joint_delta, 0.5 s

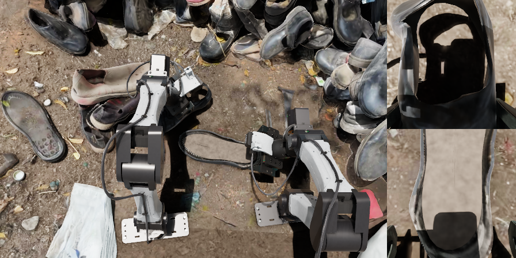R joints -7 68 30 -46 -37 -81, 184 -125 46, 16 59 -79, 97 -25 1, 97. L joints -9 108 74 -41 22 49, 383 75 55, 17 -41 -89, -89 -46 4, 75. Camera -64 93 1063, 33 -4 -94, -12 -99 0

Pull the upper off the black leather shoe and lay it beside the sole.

R754549644394787776483 L508525460584491489523
